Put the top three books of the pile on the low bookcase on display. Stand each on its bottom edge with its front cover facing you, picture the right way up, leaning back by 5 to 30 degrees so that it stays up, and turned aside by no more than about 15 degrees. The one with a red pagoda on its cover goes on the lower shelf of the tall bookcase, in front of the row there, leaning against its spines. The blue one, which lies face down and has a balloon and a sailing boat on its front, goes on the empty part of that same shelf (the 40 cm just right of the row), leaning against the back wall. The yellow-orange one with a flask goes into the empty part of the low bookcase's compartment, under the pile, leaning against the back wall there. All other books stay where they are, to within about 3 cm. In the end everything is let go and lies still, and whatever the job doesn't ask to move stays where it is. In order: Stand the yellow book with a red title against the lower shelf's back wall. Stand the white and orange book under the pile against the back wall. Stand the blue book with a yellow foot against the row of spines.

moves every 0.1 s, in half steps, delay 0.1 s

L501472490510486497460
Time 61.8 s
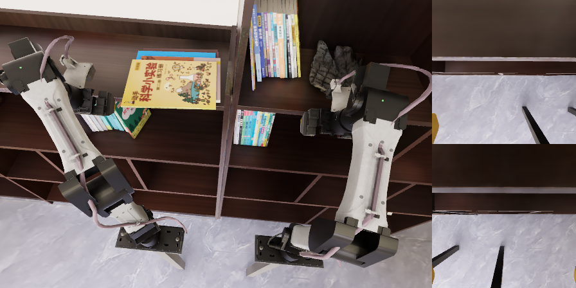C559 R575641348503590543600501491094 L414633363506589545600497492094

L505444480518470497460
L518406467533450490471
L529370454549434487490
L557360455559430481495
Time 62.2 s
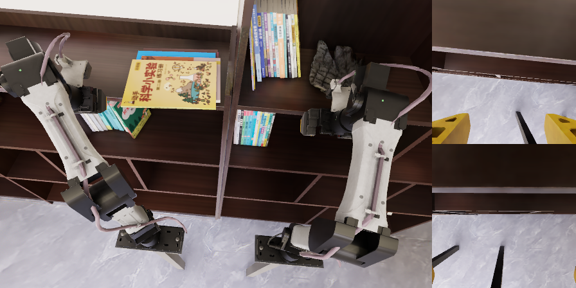C559 R575641348503590543600501491094 L415628360502586551600495505048

L582368457560430470500
L602406466554442457500
L605444474547448447500
L593474481539456442500
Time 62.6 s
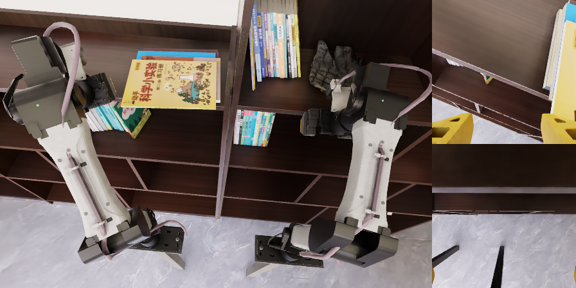C559 R575641348503590543600501491094 L430607353493564576594479526045

L581484481537460442500
L567490480533464442500
L561492478533466442500
L551496479533470442500
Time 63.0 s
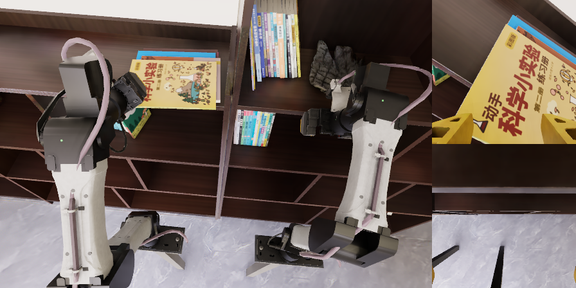C559 R575641348503590543600501491094 L448606351502549587582450527045

L545498477531472440500
L539504474530474436500
L536506472530478434500
L530522468528480426500
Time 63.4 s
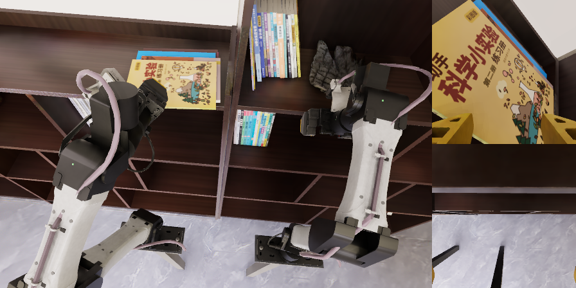C559 R575641348503590543600501491094 L462607347512532594563425518045

L526534464525484420500
L510548465521488417500
L496558470519492415500
L485544487514494429500
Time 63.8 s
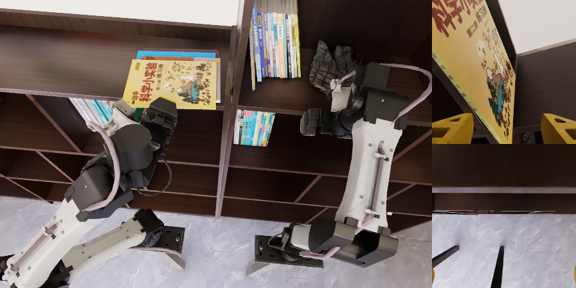C559 R575641348503590543600501491094 L470614342521509597527404503045

L486530503509500447500
L497514524504502470500
L506508534501506484500
L515504523500510494500
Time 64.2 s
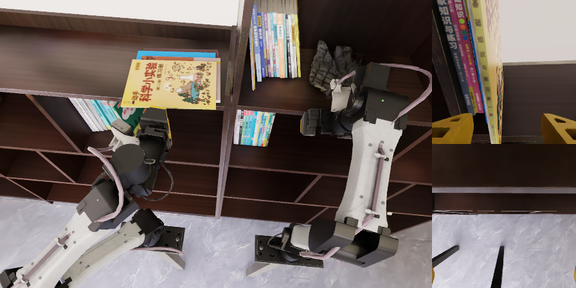C559 R575641348503590543600501491094 L467619343517498598501400497045

L521506511498512498500
L518502501500510498500
L508498500500506496500
L506498500
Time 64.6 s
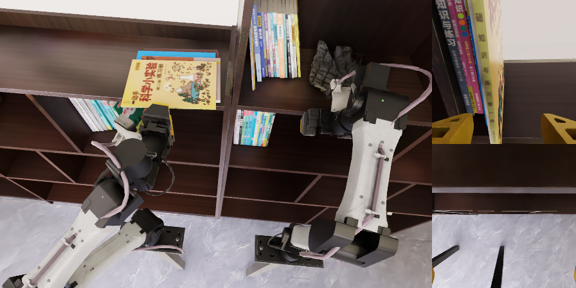C559 R575641348503590543600501491094 L469620345520499598500400498045

L504498500
hold
hold
hold
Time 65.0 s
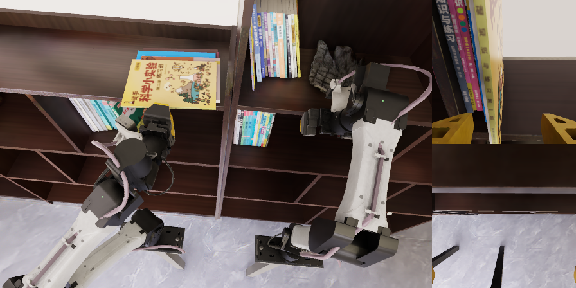C559 R575641348503590543600501491094 L470620345522499598499400499045

hold
L501498512
L503500524
L508504532
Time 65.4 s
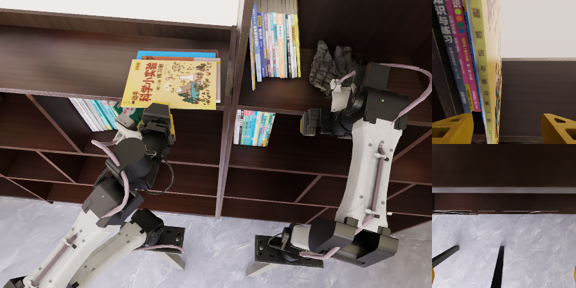C559 R575641348503590543600501491094 L469620346521498598498400498045

L514506533
L514508529
L511506523
L509504512
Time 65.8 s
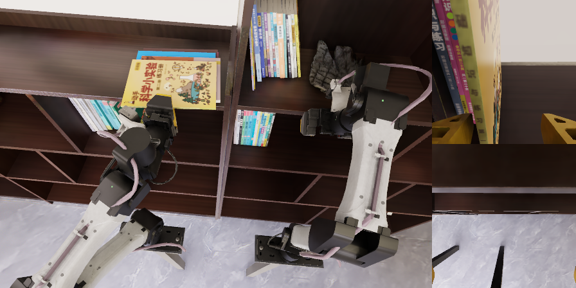C559 R575641348503590543600501491094 L470620352520498598498400498045

L506502504
hold
hold
hold
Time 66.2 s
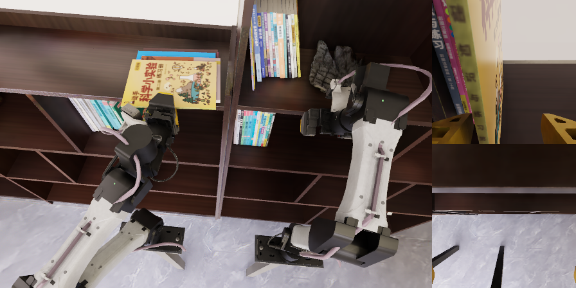C559 R575641348503590543600501491094 L471620353522499598499400499045

hold
R483494489502484492500 L498504500500498500460
R467488478503468486500 L500506500500498500460
R444478461507444476500 L498506500500498500480
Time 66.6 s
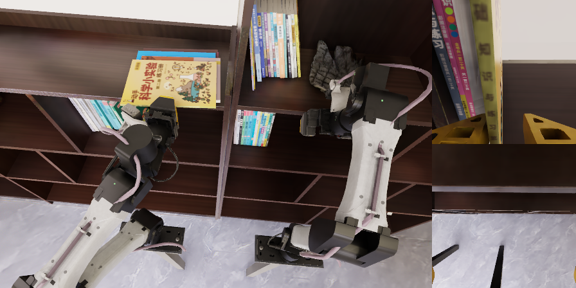C559 R574641348502591542600501494094 L471621353522499598499400499013

R431464448512428467500
R426462438518416461500 L496476474
R428468436518412457500 L493460454
R432480440515408453500 L491442444513498489496
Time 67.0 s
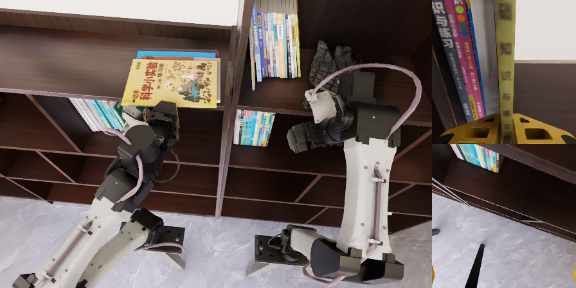C559 R562638339498588547594486530094 L472622353522501598500400501006

R437490444515408453500 L489428449525498481496
R443504451515408453500 L484422463536496470496
R447512455515408453500 L481434477542496464496
R450518465517408451500 L483462483538500470496
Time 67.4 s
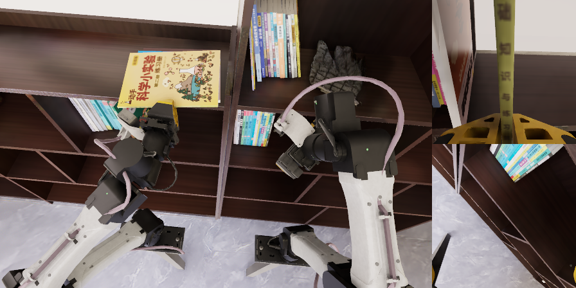C559 R550638329492586550564466569094 L472612346523482596486402485006

R450520471519408453500 L489474483537506474496
R454522473519414455500 L493470474543512477496
R458522474522418457500 L494466468547516479496
R467516480520430465500 L504474460546522491496
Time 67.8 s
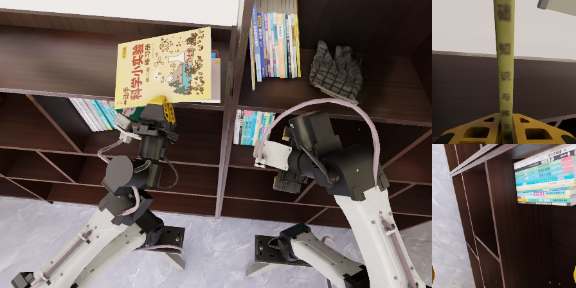C559 R540643323485585550515452586094 L470607344518456588468413463006

R475512483518442469500 L513478455546526501496
R488504493515462479500 L531484446547528519496
R496498498511480489500 L547490441548528533496
R502492502510492495500 L569512442543520556496
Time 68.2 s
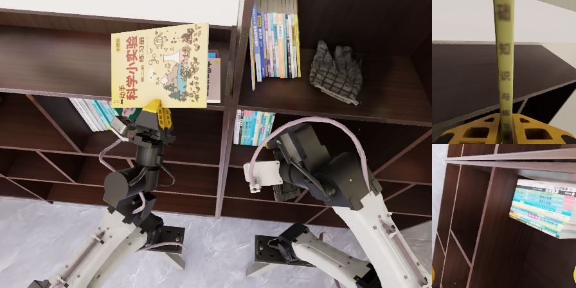C559 R537647320482584551482447583094 L469605339523436573463425445006

R500492500508494498500 L581528445542510572496
R500492500506496500500 L583544453543500584496
R500492500506498502500 L580552457545492588496
R500494500 L576564466547486589496
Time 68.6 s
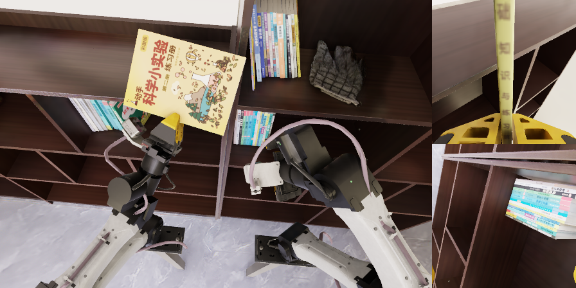C559 R537646320483584552480445581094 L479611335548437561485426435006

L570572470549482589496
L564578472553484589496
L559578473557484587496
L553582477559486585496
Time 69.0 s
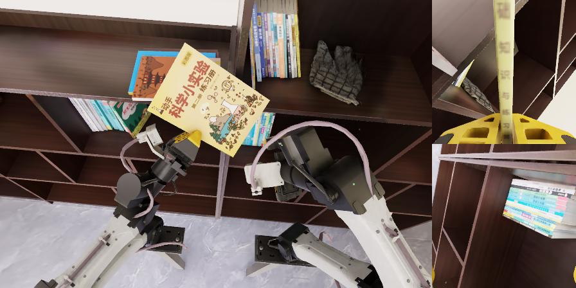C559 R537646320482583553480444580094 L489625334570456556522438425006

L551588481559490585496
L545594489557492585496
L546598497555496585496
L542604506551500583496
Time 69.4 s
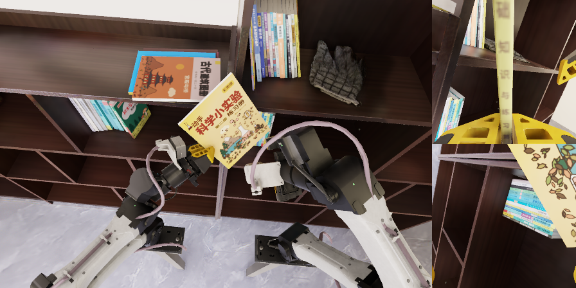C559 R537646320482583553480444580094 L497642333583481553546469417006

L539608512547502583496
L533608516549508581496
L531604518553514579496
L535572510564524566496
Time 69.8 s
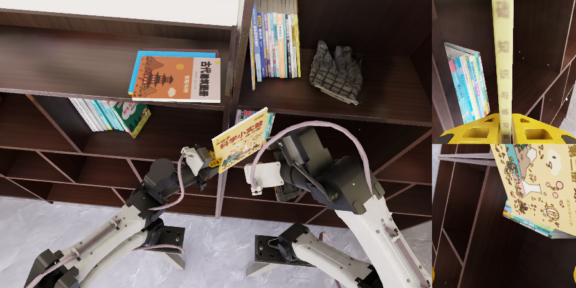C559 R537646320482583553480444580094 L504662336586512550550504414006

L540538500573536554496
L543500489574540538496
L545482485568540528496
L535466488551530513496
